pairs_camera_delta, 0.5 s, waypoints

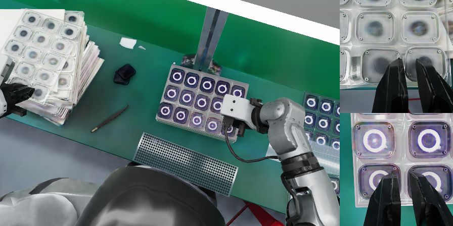R 159 16 676, -41 8 91, 29 -93 21, 13. L -307 -51 556, 19 -32 93, 95 32 -8, 12. Camera 720, 0 -22 -98

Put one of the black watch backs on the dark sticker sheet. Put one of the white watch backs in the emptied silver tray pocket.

R: position x=+2 y=+4 z=+3 rotation rx=-0.7 ry=+0.8 rz=+0.3 grip=-13 | L: position x=+1 y=+1 z=+1 rotation rx=-0.2 ry=-0.4 rz=+0.1 grip=-12
